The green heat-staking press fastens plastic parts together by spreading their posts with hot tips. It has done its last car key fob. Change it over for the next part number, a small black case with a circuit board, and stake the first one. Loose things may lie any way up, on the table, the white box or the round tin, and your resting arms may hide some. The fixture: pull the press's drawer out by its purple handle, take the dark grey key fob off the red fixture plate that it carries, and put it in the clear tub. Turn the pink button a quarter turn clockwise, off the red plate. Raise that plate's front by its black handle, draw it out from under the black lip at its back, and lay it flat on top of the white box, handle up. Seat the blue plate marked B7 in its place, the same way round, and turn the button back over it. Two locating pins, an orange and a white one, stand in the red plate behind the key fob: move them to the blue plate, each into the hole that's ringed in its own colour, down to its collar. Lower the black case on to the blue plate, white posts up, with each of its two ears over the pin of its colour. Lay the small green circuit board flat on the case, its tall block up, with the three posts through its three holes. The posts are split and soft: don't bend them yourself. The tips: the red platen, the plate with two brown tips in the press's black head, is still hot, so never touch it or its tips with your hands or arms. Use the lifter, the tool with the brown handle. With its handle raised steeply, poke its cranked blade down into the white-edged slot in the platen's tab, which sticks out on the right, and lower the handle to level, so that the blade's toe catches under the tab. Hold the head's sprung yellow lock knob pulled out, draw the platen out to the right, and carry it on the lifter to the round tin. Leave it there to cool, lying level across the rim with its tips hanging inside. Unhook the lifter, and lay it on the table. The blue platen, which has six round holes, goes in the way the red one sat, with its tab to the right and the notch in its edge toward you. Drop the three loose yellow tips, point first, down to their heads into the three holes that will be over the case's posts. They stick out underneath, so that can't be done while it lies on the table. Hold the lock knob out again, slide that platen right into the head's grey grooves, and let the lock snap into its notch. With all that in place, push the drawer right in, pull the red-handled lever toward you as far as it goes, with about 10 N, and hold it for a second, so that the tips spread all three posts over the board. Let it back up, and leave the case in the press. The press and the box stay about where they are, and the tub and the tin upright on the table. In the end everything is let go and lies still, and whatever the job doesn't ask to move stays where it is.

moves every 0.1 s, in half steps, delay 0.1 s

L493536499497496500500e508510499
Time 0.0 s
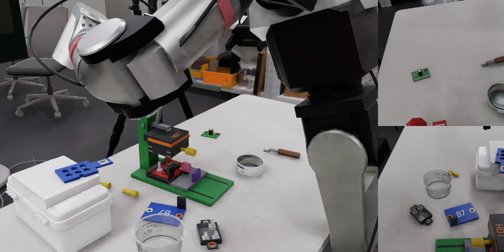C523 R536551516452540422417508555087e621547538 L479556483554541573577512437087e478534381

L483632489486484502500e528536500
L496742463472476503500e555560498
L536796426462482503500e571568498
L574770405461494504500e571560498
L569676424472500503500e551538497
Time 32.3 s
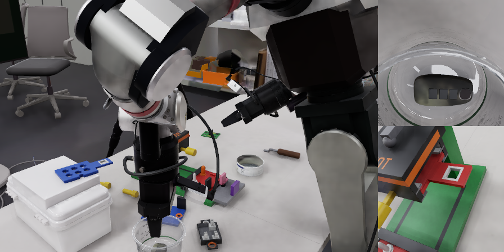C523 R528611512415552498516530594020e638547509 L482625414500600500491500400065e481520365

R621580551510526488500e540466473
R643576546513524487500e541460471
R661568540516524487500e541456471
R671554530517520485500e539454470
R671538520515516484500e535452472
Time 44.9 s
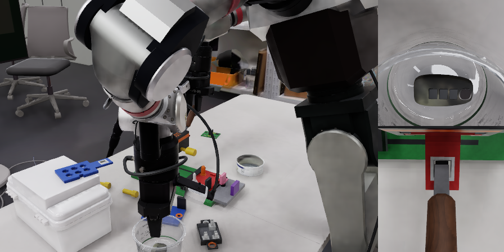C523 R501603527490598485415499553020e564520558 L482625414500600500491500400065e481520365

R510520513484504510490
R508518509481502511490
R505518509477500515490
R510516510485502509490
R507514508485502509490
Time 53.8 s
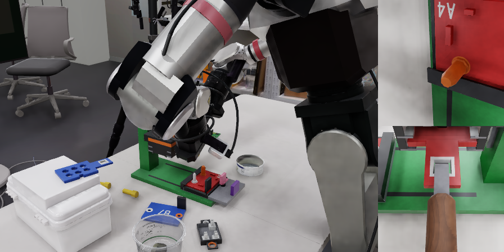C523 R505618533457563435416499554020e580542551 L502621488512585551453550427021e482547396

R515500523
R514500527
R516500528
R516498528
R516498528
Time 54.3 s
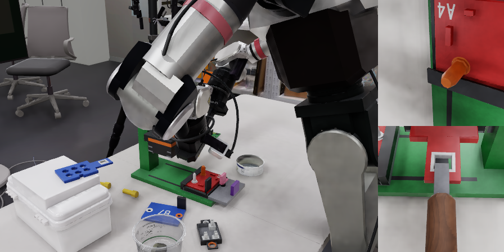C523 R510618539458564435416499554020e580541551 L502621488512585551453550427021e482547396

R507498516
R506496518
R511496524
R513498526
R513496526
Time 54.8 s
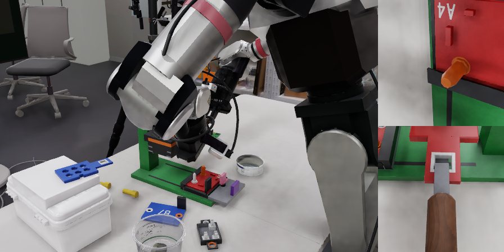C523 R513618544458564435416499554020e580540552 L502621488512585551453550427021e482547396

R506496515
R504496514 L496500502
R509496520 L491500505
R511496524 L488500508
R510496523 L485500509
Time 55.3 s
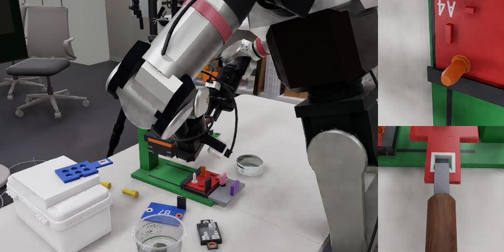C523 R517618550458564436416499554020e577540552 L501622489513585551453550427021e482547396

R509496520 L491500505499500502514
R508496519 L495500503499500502512
R501496511 L497498503502500501507
R495496503 L496486505
R496496499 L494482501
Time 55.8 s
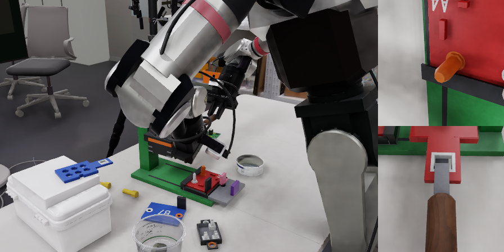C523 R519618553458564436416499554020e573539551 L501622488513586550453549427032e481546397

R496496499 L493482502
R497496500 L494484501
R497496500 L494482501
L494482501
L494484501
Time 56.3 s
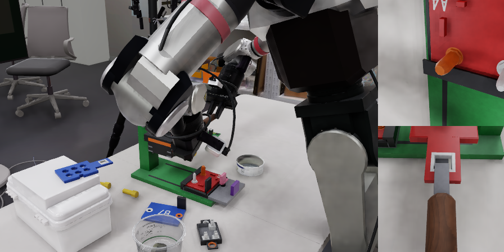C523 R518618553458564435416499554020e573539551 L500619486513586550453550427032e480545394

L494486501
L495486503
L495486503
L495486503
L495488503
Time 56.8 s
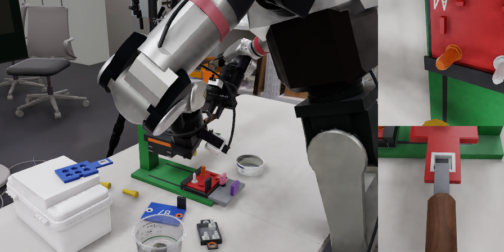C523 R518618553458564435416499554020e573539551 L500617485513586550453550427032e479544393

L496488505
L495490503
L493490505
L495488506
L496488505
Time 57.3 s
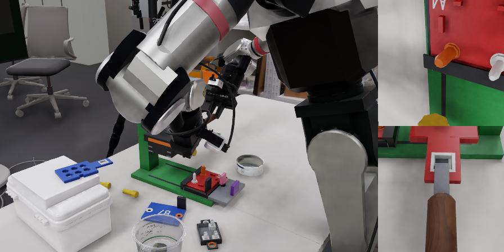C523 R518618553458564435416499554020e574539551 L500616484513586550453550427032e479543392

L495488503
L495488503
L495488506
L496490505
L495490503
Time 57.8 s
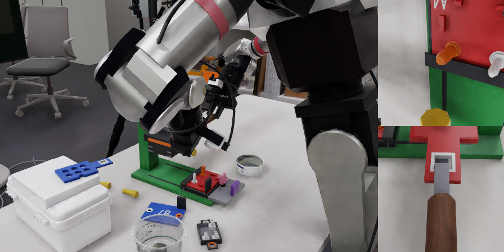C523 R518618553458564435416499554020e574539551 L500614484513586550453550427032e479542391

L495490506
L495492506
L497492507
L495492509
L495494509
L497494507
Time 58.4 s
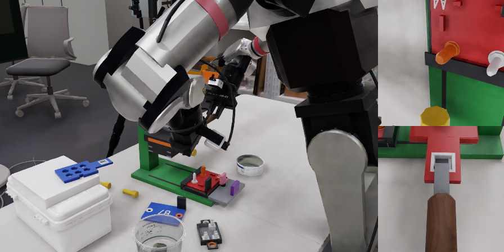C523 R518618553458564435416499554020e574539551 L499614484512586550453550427032e478542391

L498496506
L498496506
L499498504
hold
hold
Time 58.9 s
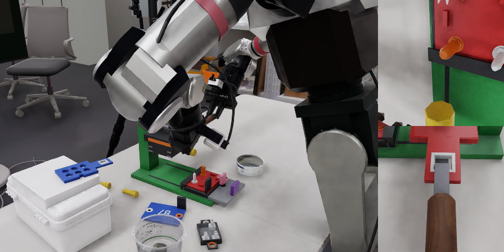C523 R518618553458564435416499554020e577539551 L499613484512585551453550427032e478542391

hold
R512504502e513502503
R545512505497504500490e543508507
R587520506497506500490e584512511
R620520507497506500490e612508511
R634512503e620500504
R635504498e618488500
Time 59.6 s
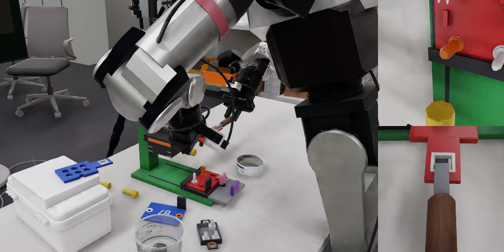C523 R541621555455562436418499558020e594540553 L499613484512585551453550427032e478542391

R626494494e611478497
R599490492501500498490e589474495
R559492494e557480497
R522496495e522492498
R504498498
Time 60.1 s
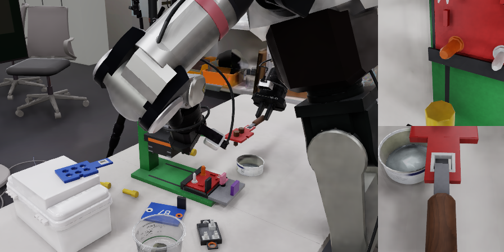C523 R562619553455563436418500557020e613536552 L499613484512585551453550427032e478542391

hold
hold
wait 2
R518512478e520502491
R546528440501498498490e555502473
R556530430503496497490e562500468
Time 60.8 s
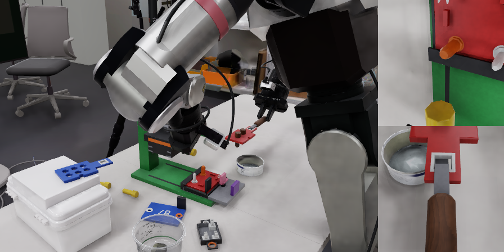C523 R566622548455563437418499557020e617536551 L499613484512585551453550427032e478542391

R531514461e532498482
R505500494
R499498502
hold
hold
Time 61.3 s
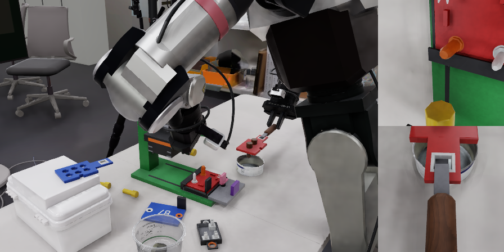C523 R570624543457564436417500556020e622536548 L499613484512585551453550427032e478542391

hold
R497510500
R497518500
R498520496
R500518497
R498516496
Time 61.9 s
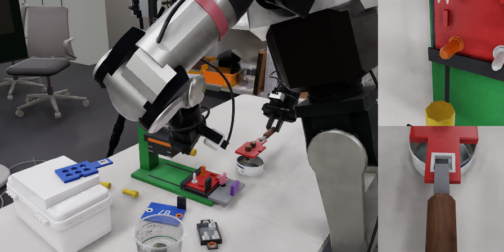C523 R569627543456564437417499556020e620539547 L499613484512585551453550427032e478542391

R498514496
R500514497
R500512497
R498512496
R500510497
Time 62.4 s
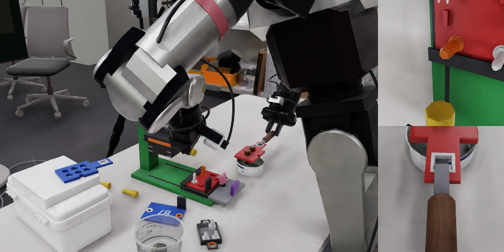C523 R569631543456564437418499557020e617541546 L499613484512585551453550427032e478542391

R500508497
R500508497
R499508494
R500508497
R500506497
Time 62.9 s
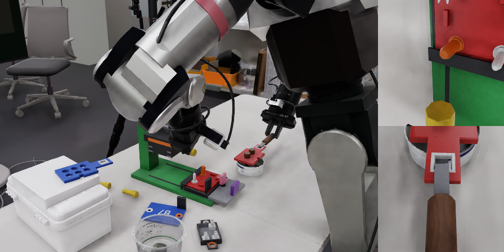C523 R569633543456564437418499557020e615543546 L499613484512585551453550427032e478542391

R500506497
R501506496
R500506497
R500506497
R498506496
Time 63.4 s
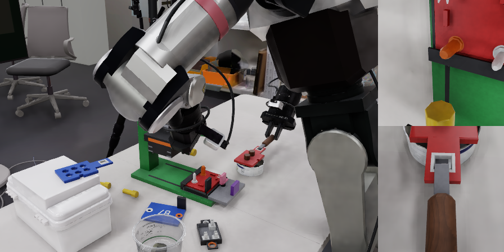C523 R569634543456564437418499557020e614544546 L499613484512585551453550427032e478542391

R501506496e492498507
R500506497e489498507
R502506501
R500504500
hold
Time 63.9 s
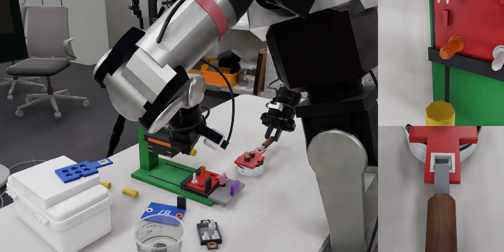C523 R569635543456564437417499556020e612544546 L499613484512585551453550427032e478542391

hold
hold
hold
R498492493511500493490
R495482491521502486490
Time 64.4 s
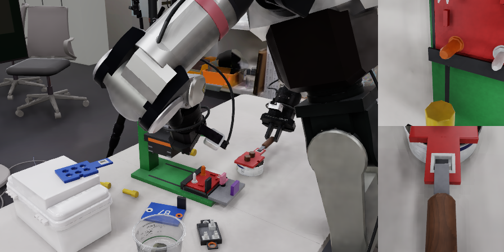C523 R568635543457567439418500557020e614541547 L499613484512585551453550427032e478542391

R501476486524500483490
R500476484524500483490
R498476486524498483490
R499478489525498482490
R495476491525498484490
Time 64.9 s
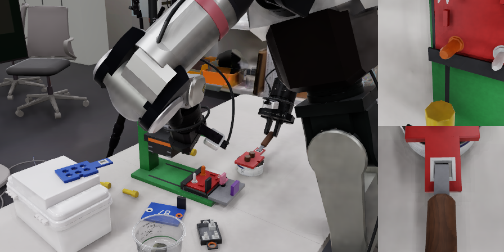C523 R567629540470585457419501558020e624526554 L499613484512585551453550427032e478542391

R495476491525496484490
R493476489525496484490
R488476490524498486490
R489476488525498484490
R489476488525496484490
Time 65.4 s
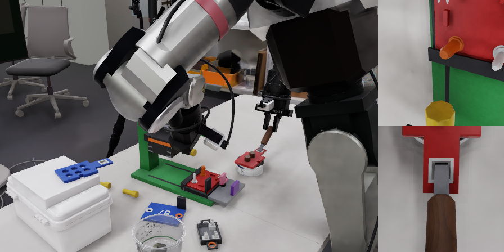C523 R566623538486597479419501558020e620519559 L499613484512585551453550427032e478542391

R484476485524496486490
R484476485525498484490
R488478490516500490490
R493480497508500496490
R502482507
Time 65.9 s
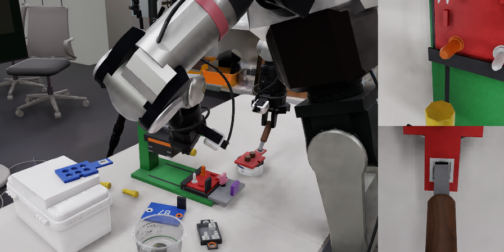C523 R564618535497600496418500558020e617522559 L499613484512585551453550427032e478542391

R502480510
R506464512
R507448508
R492452507490504510490
R476462504478510521490
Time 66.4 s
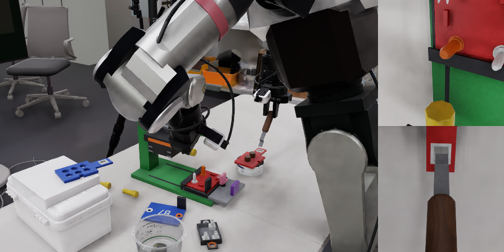C523 R564608537494600493419500558020e619514561 L499613484512585551453550427032e478542391

R472464509477512525490
R474464510477514525490
R487480507487508513490
R498496506
R500500500
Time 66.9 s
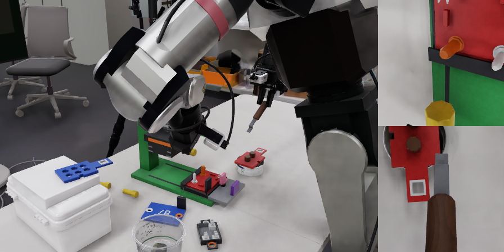C523 R559602538478595479424497565020e622503562 L499613484512585551453550427032e478542391

hold
hold
R496502505500502503490e500500500
R487512513501510506490e501508498
R480524525501520508490e503518497
R471536533500526516490e502528494
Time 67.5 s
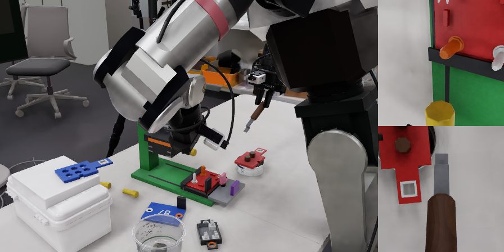C523 R556604541472594481429493570020e622505561 L499613484512585551453550427032e478542391

R469544542499530520490e503534493
R472552547499534520490e503542490
R475556550498536522490e503546487
R481558543496536525490e503550484
R490558538493532525490e502550481
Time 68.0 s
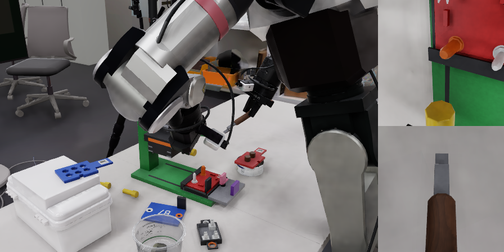C523 R548617553449585493458482589020e623516558 L499613484512585551453550427032e478542391

R501558527491528524490e502552478
R509556518490526522490e503550477
R517552498487520520490e502548476
R520546488485514519490e501546473
R524542476485508516490e503542471
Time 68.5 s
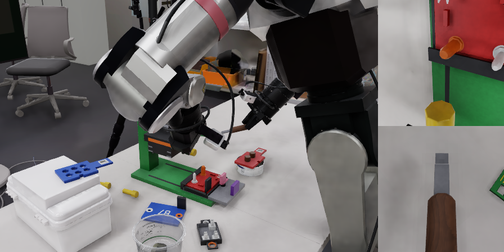C523 R549631556430572497481487597020e623528553 L499613484512585551453550427032e478542391

R528536469484506513490e501538473
R526528464483504512490e500532477
R525524466485502509490e499526482
R520516472491500505490e500518484
R512510482493500502490e502510491
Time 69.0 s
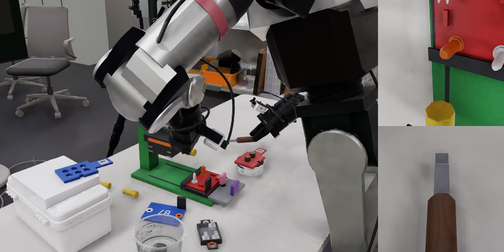C523 R555638548424564490486498599020e624536547 L499613484512585551453550427032e478542391

R506504492e500504497
R503500497
hold
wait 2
R500510500
R500524500
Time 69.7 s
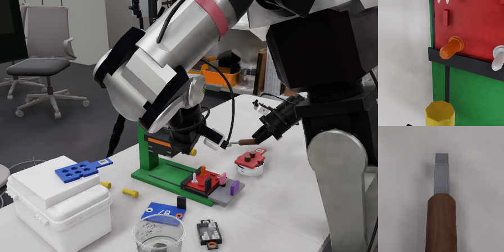C523 R556639548424564490486499599020e623538546 L499613484512585551453550427032e478542391

R500526497
R498518499
R500512500
R500506500500500500514
R500502497500500500511
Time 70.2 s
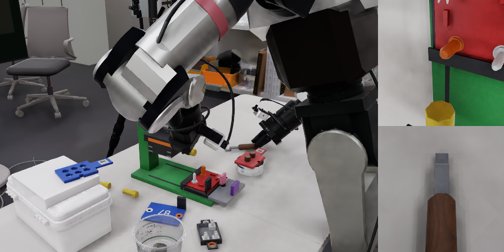C523 R556643548424564490486499599022e621541545 L499613484512585551453550427032e478542391

R500502497500500500507
hold
hold
hold
R509494502
R516488503
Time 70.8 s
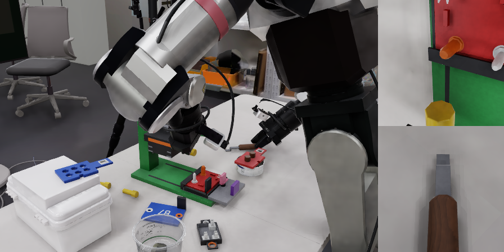C523 R556643547423563489486499599030e622540545 L499613484512585551453550427032e478542391

R539468506
R558452508
R541470507
R510492500
R496498499
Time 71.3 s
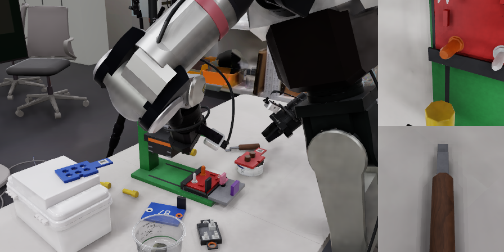C523 R565636549424564490486499599030e628533547 L499613484512585551453550427032e478542391

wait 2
L501498498e497498500
L506498499499500494500e498498499
L511496499502498488500e498496496
L514496498503496484500e499494492
L517494495503494480500e500494487
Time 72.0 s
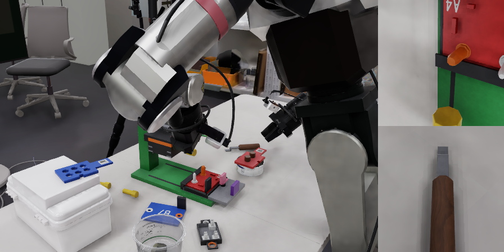C523 R565636549424564490486499599030e627533547 L502613484518584552458554427032e478541390

L517490498506492477500e500492484
L516486500507490472500e500490484
L512480502508486471500e499490482
L505476504509480469500e499488482
L498474509511476468500e501488480
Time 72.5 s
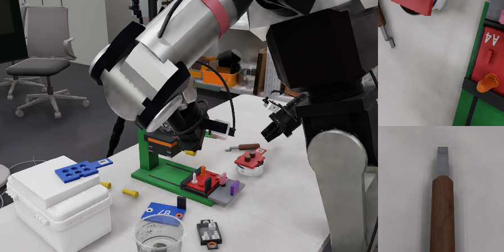C523 R565636549424564490486499599030e627534547 L506608485533572561483568429032e478539386

L486470512512474469500e501488480
L473468511511470470500e501486480
L458468510511464470500e499484479
L444470509511462473500e500484477
L431474506512458476500e501484480
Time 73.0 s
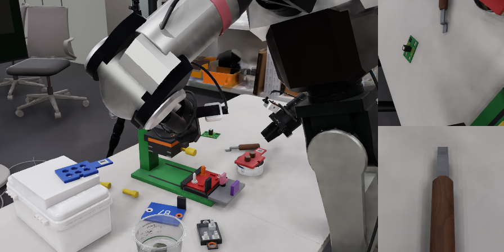C523 R565636549424564490486499599030e627534547 L498599488530555578524575438032e478535381

L419478502509454479500e501484480
L410486494505454481500e501484480
L405490488505454484500e501484483
L401496479503454487500e501484483
L401502469500454487500e500482484
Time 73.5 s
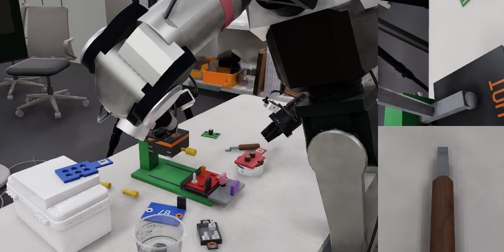C523 R565636549424564490486499599030e627534547 L474595487502546589559572462032e478531376

L406506463499456489500e503486484
L413510458496458492500e501486486
L420512456495462493500e500486487
L430512456495468493500e500488490
L441512458494472495500e500490490
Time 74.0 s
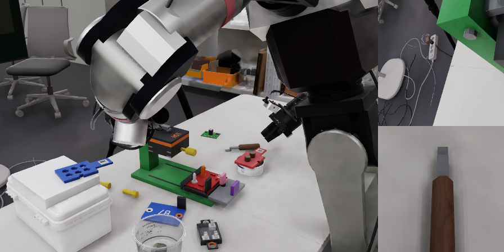C523 R565636549424564490486499599030e627534547 L452597476473549583574565485032e478528373

L454510465495478496500e501492493
L469506475497484497500e501494496
L481504482498490499500e500496497
L493502492e500498497
L498500499
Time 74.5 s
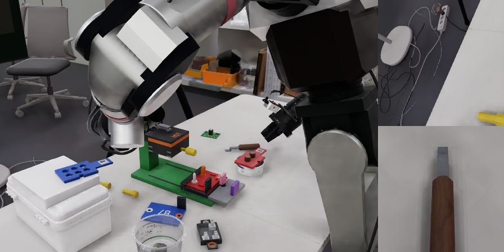C523 R565636549424564490486499599030e627534547 L445599471464552578577564493032e479527372

L500500500
hold
hold
L497498500500498500500e497498500
L484494500503492497500e496498502
L472490500505484494500e496498505
